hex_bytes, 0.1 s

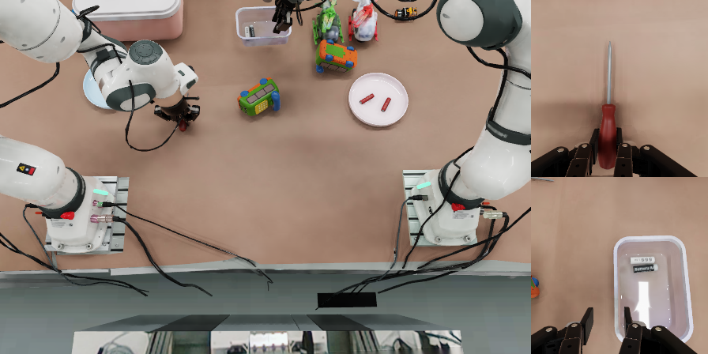R 24 911 758, -31 95 -3, -5 1 100, 40. L -271 1017 482, 0 100 0, 100 0 -2, 23. Camera 1030, -1 96 28, 100 1 0

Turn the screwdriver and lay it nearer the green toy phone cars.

80D80580A8008008008C080C80A7B37F97F4887FFF
